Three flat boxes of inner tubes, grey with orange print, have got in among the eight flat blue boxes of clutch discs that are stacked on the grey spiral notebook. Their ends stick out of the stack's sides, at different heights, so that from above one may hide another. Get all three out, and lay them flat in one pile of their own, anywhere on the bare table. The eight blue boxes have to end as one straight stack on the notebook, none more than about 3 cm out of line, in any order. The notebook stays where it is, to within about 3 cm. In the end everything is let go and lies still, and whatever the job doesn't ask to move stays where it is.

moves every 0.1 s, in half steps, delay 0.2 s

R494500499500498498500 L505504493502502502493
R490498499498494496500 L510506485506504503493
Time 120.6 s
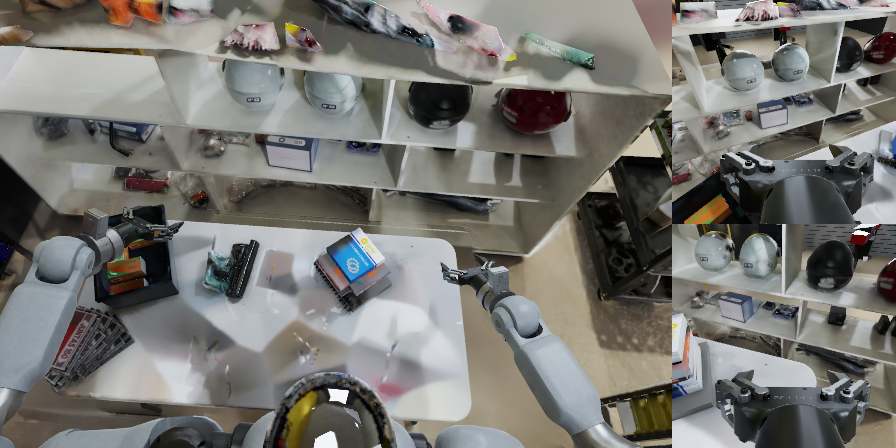C560 R593779388483559579597497523103e636723244 L396739400536557574590499456102e359693253

R478496497497488494495e514472520 L520516468509506505487
R472492499495484489495e515464526 L527526457511508509491
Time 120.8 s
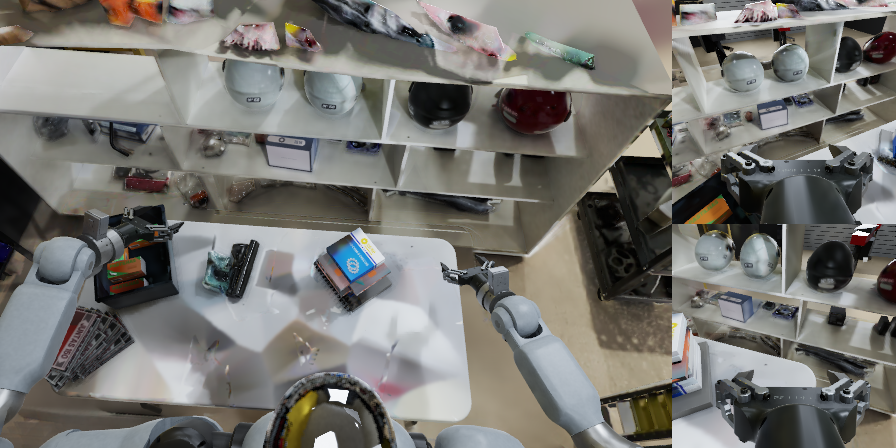C560 R592779388483560578597496524103e637723244 L396739400536556574590501456099e359694252

R466492500495480487494 L539532444515512512487
R462490499496478485500 L543530441519514512491
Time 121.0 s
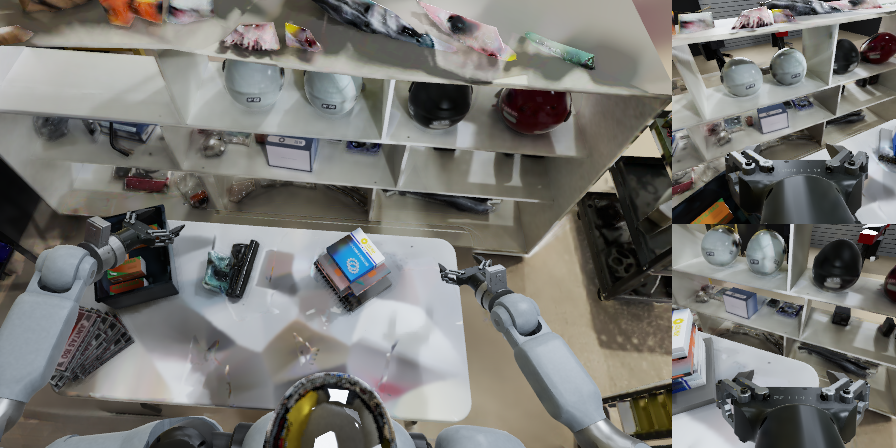C560 R590779388481561577596494528100e638721246 L398740397536554576589505454092e360695248

R470492500497484490500 L536528448513510508494
R466492500497484492500e507482529 L538526450511510507490
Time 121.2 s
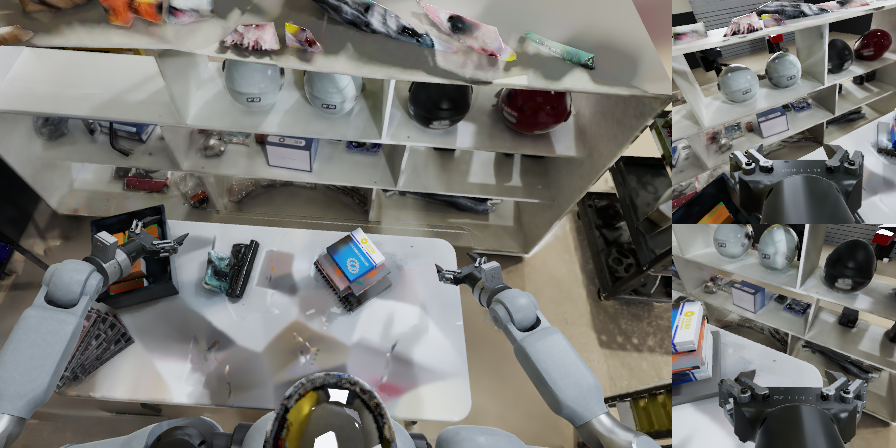C560 R587779388479564574593489536097e638719249 L401742392537551578586512451085e361696242

R460494497493480487500e508478535 L539528444517512510491
R462490497494478485500 L542534437517512512494
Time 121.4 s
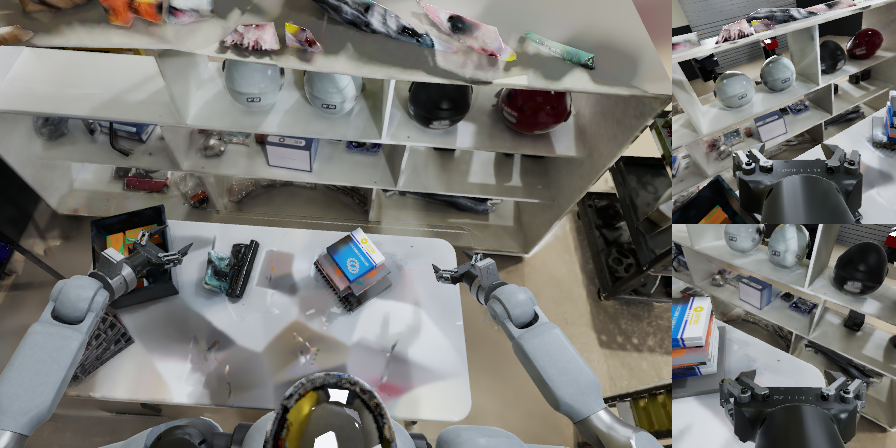C560 R584778388477565572590487541096e639718251 L404744387538548579584517449081e362696236

R474490501499486492500 L529526457509508507500e510490465
R472494501497486492494 L533520460509508505492
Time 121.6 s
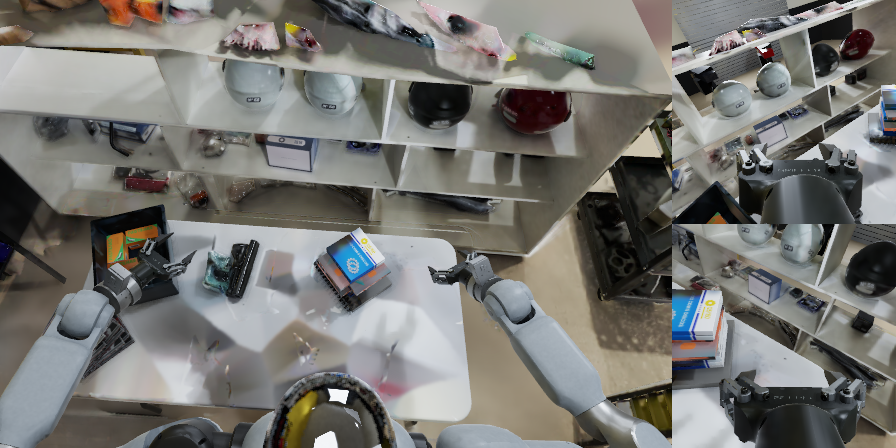C560 R580778387475568569586483548096e639717254 L408747382540544581581525447074e363697231

R464496496495482487494e507468539 L532524449515510510492
R460488501495478487495 L542534437517512512494
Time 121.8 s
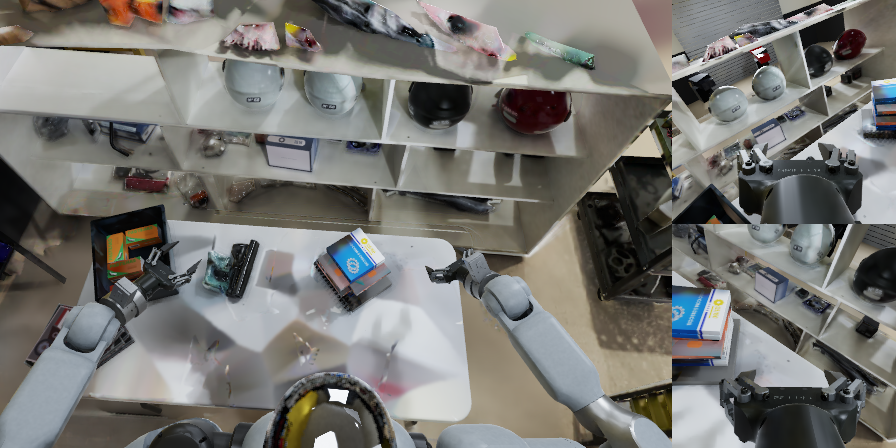C560 R578777387474570567583481552096e639716257 L411748378541541581579529446073e365696227

R476492499497486492500 L529522459509508507500
R480492502497486490500 L531522459509508505493
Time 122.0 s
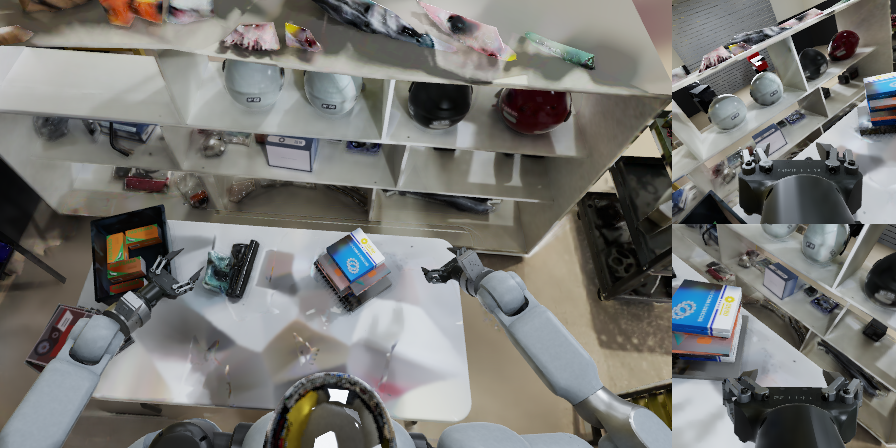C560 R573777386472572563578479558092e640714260 L414751373542538582575536445067e366695223

R470496498496482485500 L534524450517510510493e521512460
R464490500494478483500 L542538437517512510495e526514455
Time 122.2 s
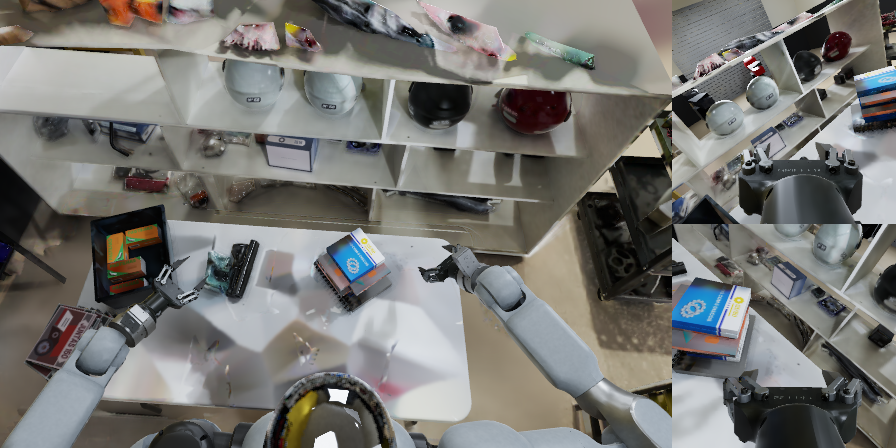C560 R571776386471574561575477562091e640710264 L417752369544536583572540444066e368695220

R478492501497486492500 L526512467511508505500
R478490501497486490495 L531512476513508508495
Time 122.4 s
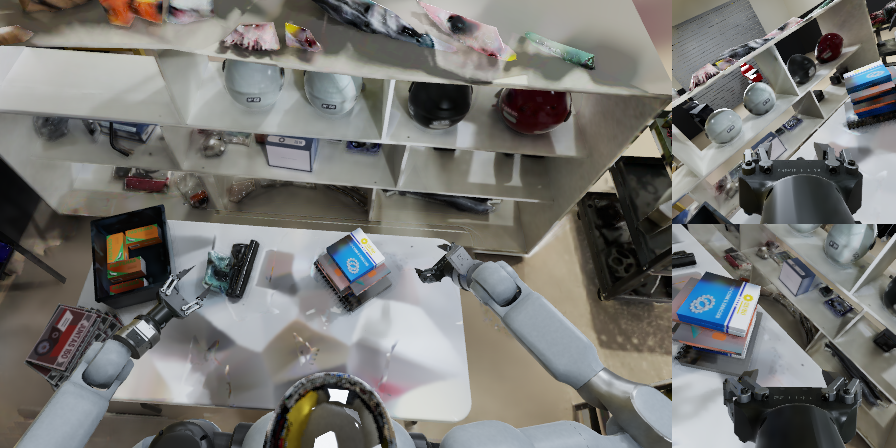C560 R567776386471576558569475568091e641705269 L421756363546533583568547444061e370695216

R466494498494480485495 L546520469521512513495
R460490499496478485500 L548526467517512508500
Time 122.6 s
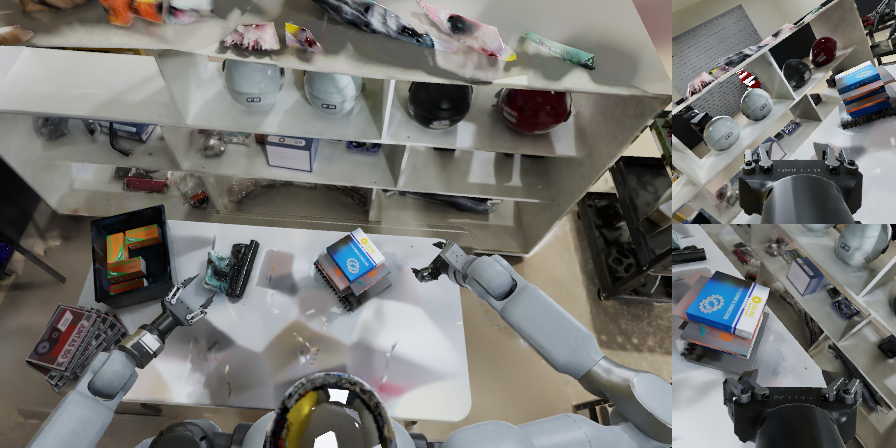C560 R565775386471578555565473572090e640699273 L423757360547530583565551444060e371696214

R464488502496476483500 L551524482519512510494
R460490499492474481500 L558528491525514513494
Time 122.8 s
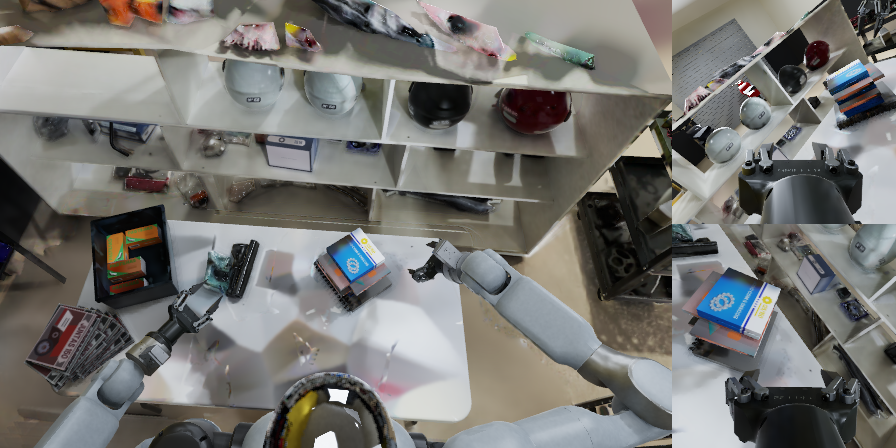C560 R561774385471581551558472577087e639694278 L428760356550527583560558445057e371697214

R466488502496480485500 L549526492519512508500
R468490502496480485500 L546526505517510510494
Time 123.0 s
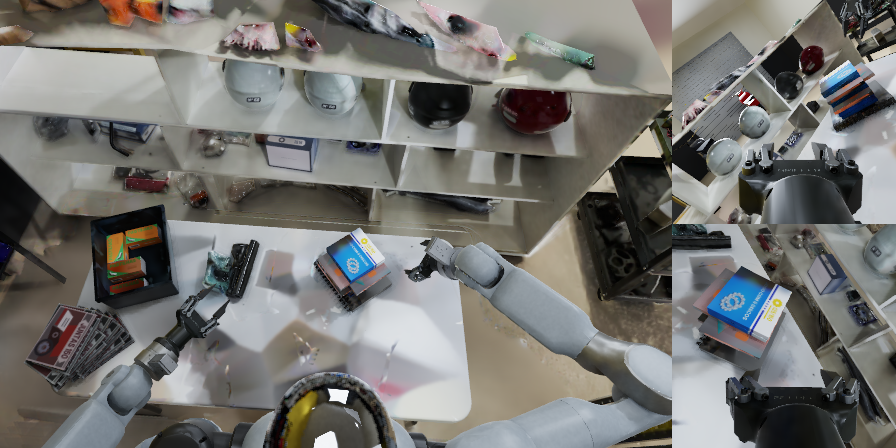C560 R557774385471583547549471582086e638689284 L434762354552522582555565447054e371699215

R464496498494478483500e465446554 L554526519521512513495
R462492501496478485500 L556524519519512510500
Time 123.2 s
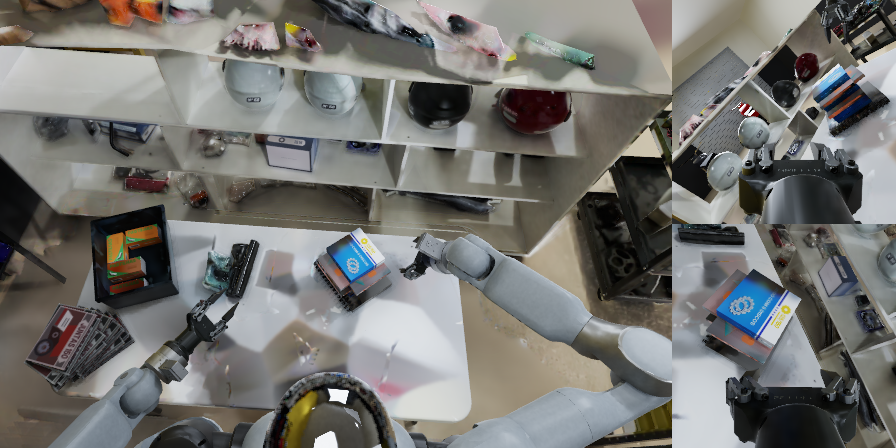C560 R553773385472586543542470586086e635683290 L439765354555519581550571450051e369702219

R464494500496478485500 L552526522517510512494
R460498499496478485500e451444555 L557528527519512512495
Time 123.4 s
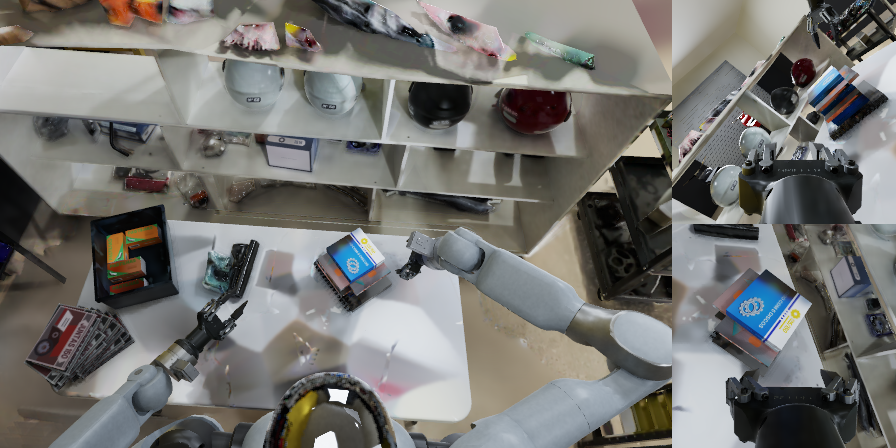C560 R549772384473588539533470590086e632679295 L445767355558515580545576453048e368706224

R456496499496478485500e443434558 L559526529521512513500
R460498501496478483500 L555528529521512513494e518578534
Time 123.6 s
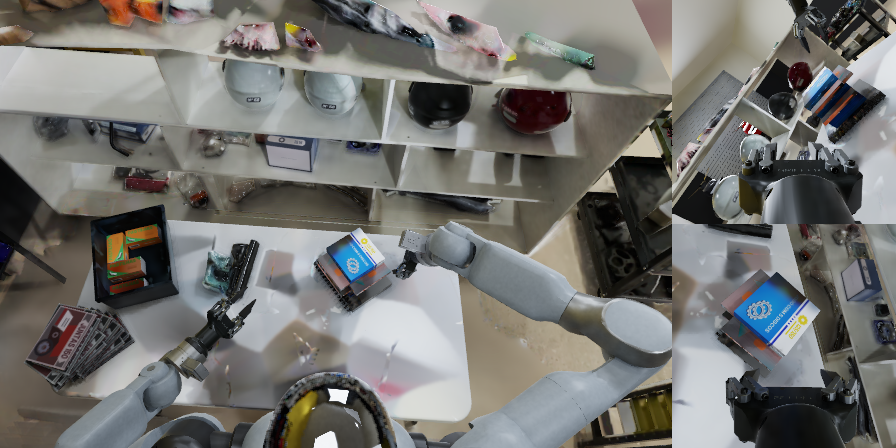C560 R545772384474590536524470592086e628675300 L451770357561513578539581456045e366710230

R456500501494478483500 L557526531521512513494
R454502501494478483500 L557528531519512512500
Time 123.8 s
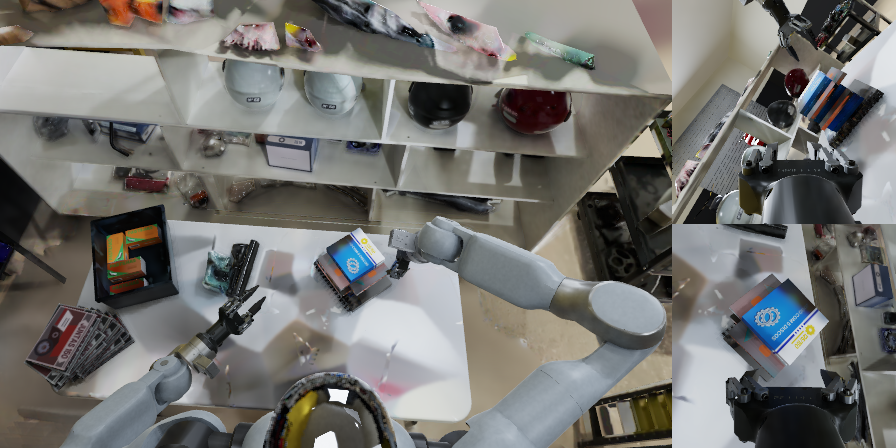C560 R541772383477592532516471594086e622669305 L457772359564510576533586461043e367717235

R452502500496478483500e417442551 L557528531519512510494
R448504500496478485500e408436547 L557528531521512511495
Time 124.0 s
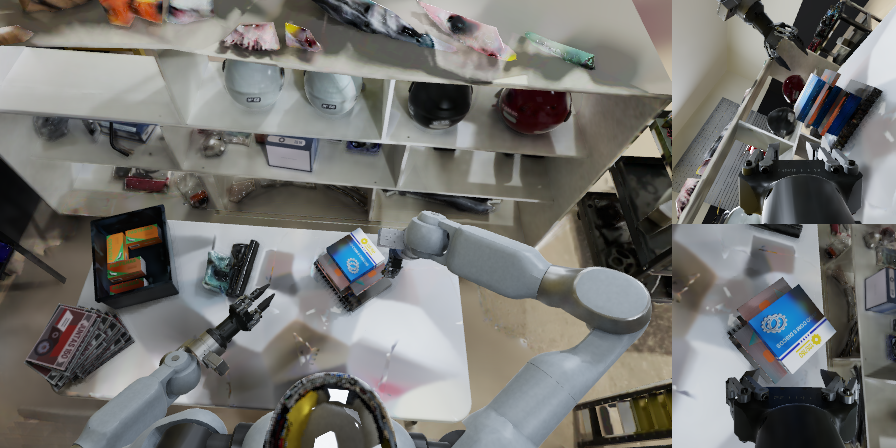C560 R536772383480594528506473596086e616665311 L464775362567508574527590466039e370725237

R453504502496478483500 L555530531521510513500
R451506502494478483500 L556528533521510513500
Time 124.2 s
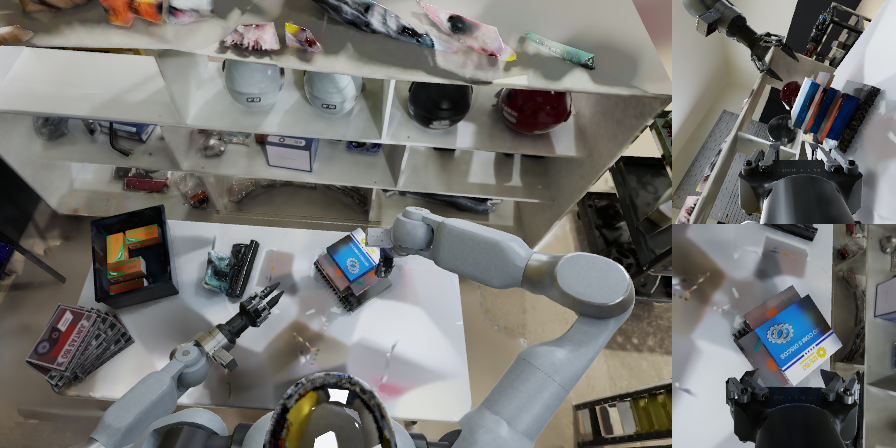C560 R531772382482595525498474597086e608660316 L470778364570505571522593471036e373733240

R445506502494476483500 L559526531521512513500
R447504502496478485500e404466531 L553524530519510510500
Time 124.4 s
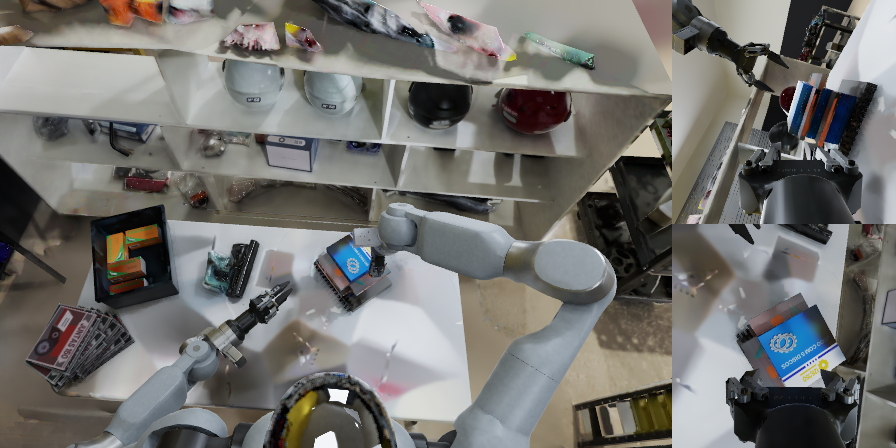C560 R526773382486597521488477597086e600656320 L476781367573503568516596478034e377740243

R444510499496474483500e392470529 L551526530517510510500
R445510502494472479500 L551526528517510510500
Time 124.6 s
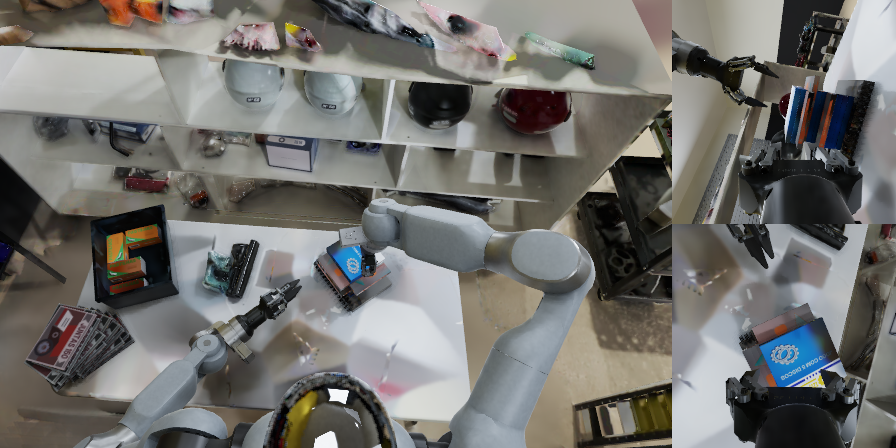C560 R520774381489598518479480596086e591653324 L482783369576502565511598484034e381746247

R459508503496480485500 L532516522511506507500
R467512506497482488500 L522512515507504505500
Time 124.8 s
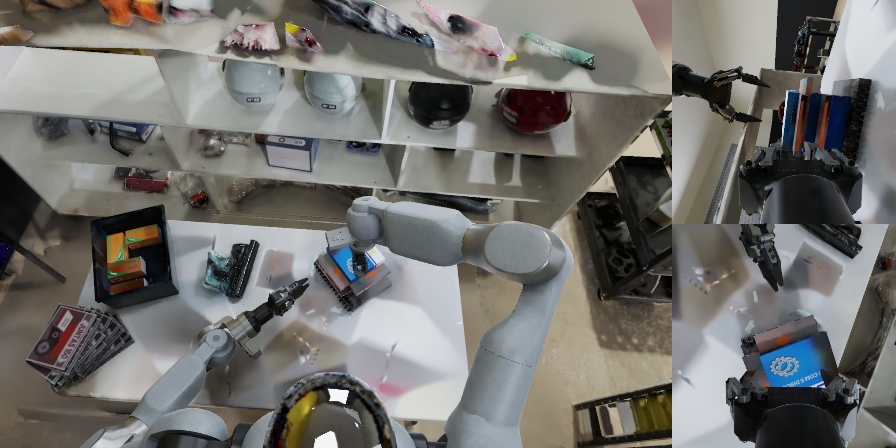C560 R514775381494599515469484594086e581651326 L488786372578501562507599490034e385750250

R472518501496480485500 L523510513507506505500
R466520498494480485500e451528522 L523508513508506503500
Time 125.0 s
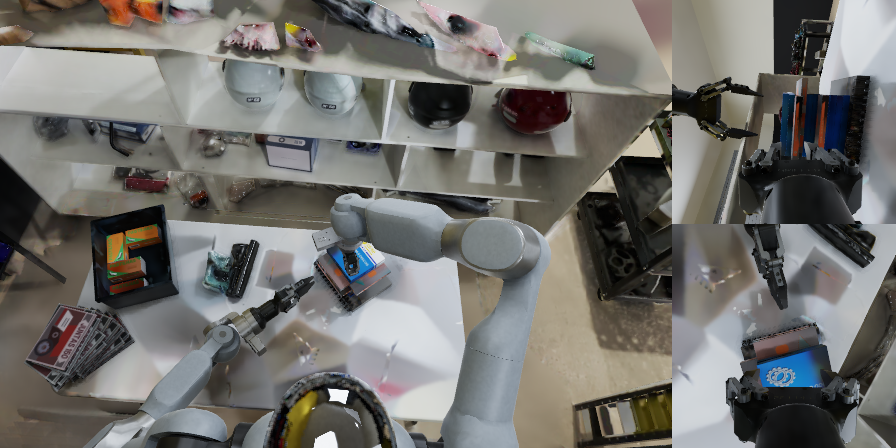C560 R510775381497599514462486591086e573650329 L491787373579500561504600494034e387753253

R476518501495484487500e469536521 L511504509506502503500
R476516499497488494500 L507504505
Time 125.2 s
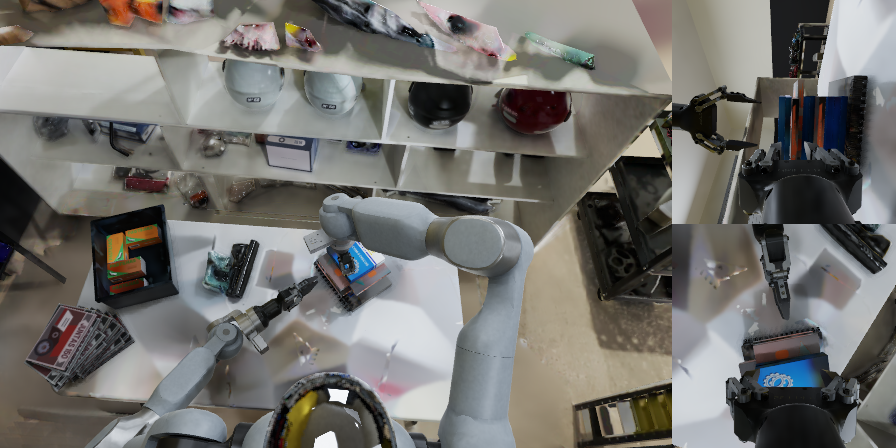C560 R508777381502599512454491588086e567652330 L493788374581500559503600496034e389754255

R480514498497488494500 L505500505
R488510501497490494500 L505500505
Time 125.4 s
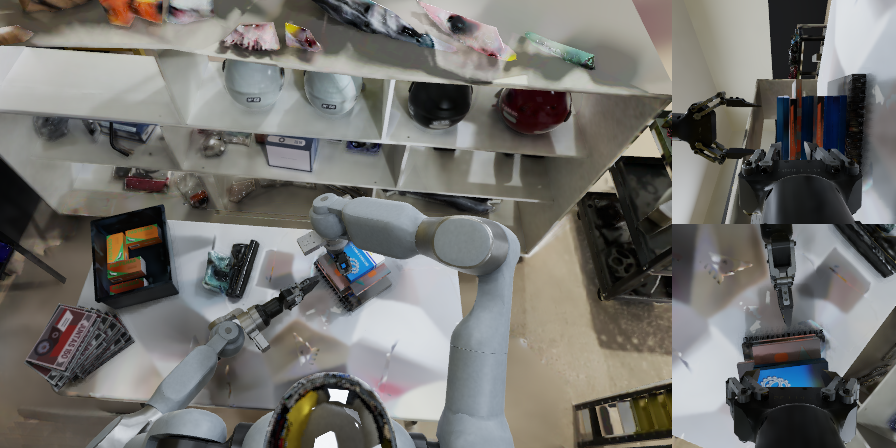C560 R506779381505599510449494586086e564655332 L494789375581500558502600498034e390755256

R494512501499492494500e499532512 L502498504
R494514499498492496500e507536513
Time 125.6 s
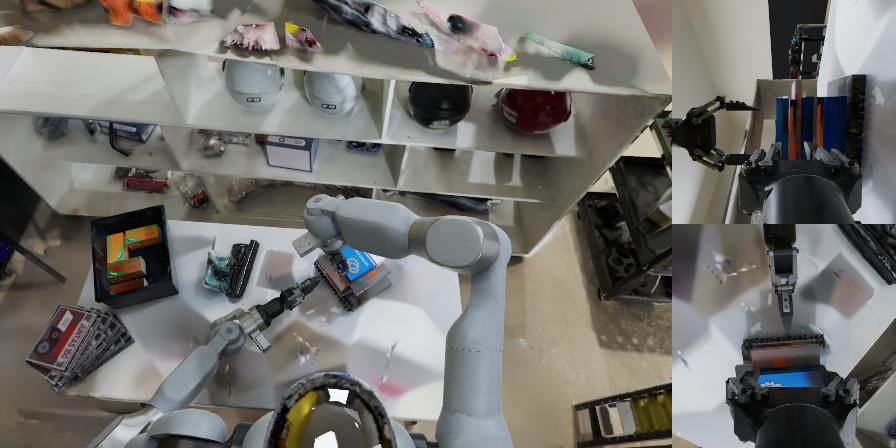C560 R504780381507599510446496584086e562657333 L495789375581500558502600498034e390755256

R493516495496494498500
R496512500496494498500
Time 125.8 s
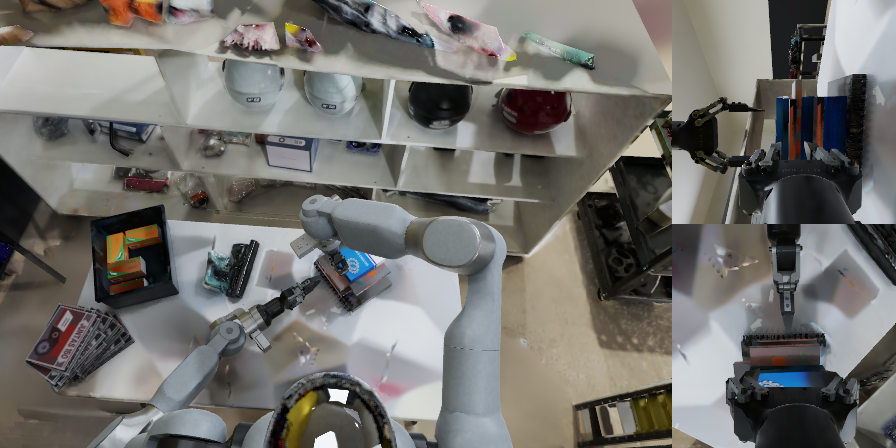C560 R504781381510599510443497582086e561659334 L495789375581500558502600498034e390756256

R498508500
R498504500e509522507
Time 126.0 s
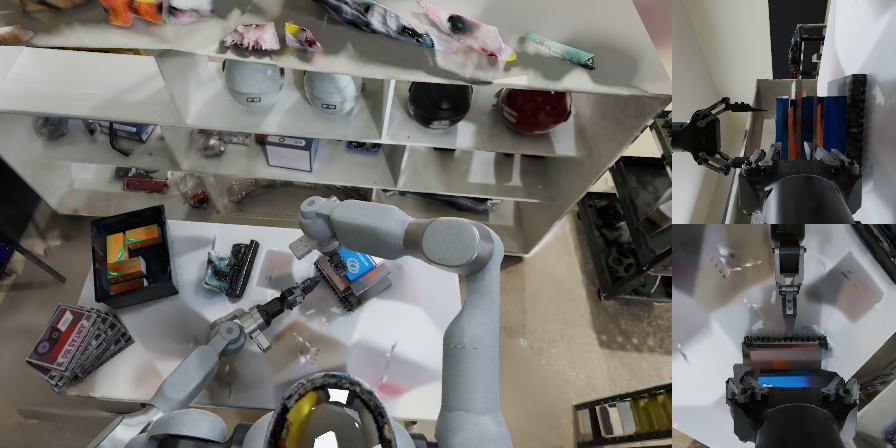C560 R504782381510599509441499581086e561661335 L495789375581500558502600498034e390756256

Re509518505
R496502498
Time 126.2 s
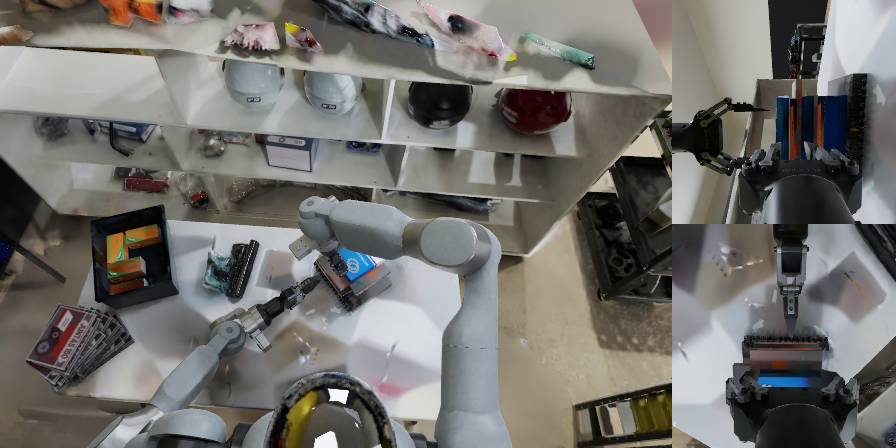C560 R504783381511599509440500580086e561663335 L495789375581500559502600498034e390756257

hold
hold
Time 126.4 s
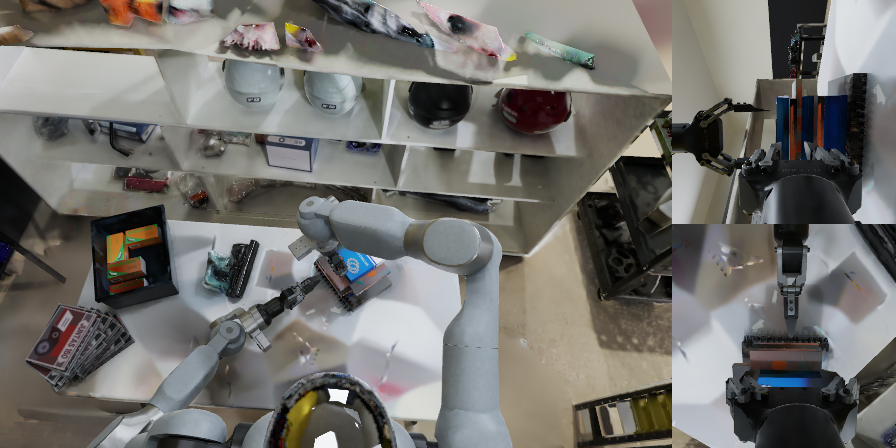C560 R503783381511599508440500580086e562664336 L495789375581500559502600498034e390756257

hold
hold
